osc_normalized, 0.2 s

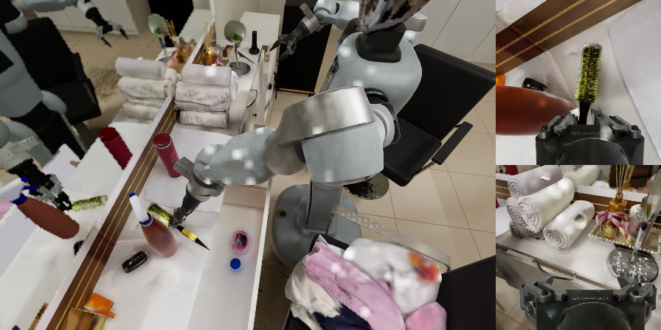R 295 -445 467, 71 34 -61, 41 -91 -2, 102. L 503 427 371, 46 25 -85, -24 -89 -39, 21. Camera 225 691 1111, 10 -58 -81, -99 -17 0

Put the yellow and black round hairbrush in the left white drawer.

[0.000, 0.000, 0.000, 0.000, 0.000, 0.000, -1.00, -0.096, -0.070, 0.151, 0.006, 0.037, -0.110, 1.00]
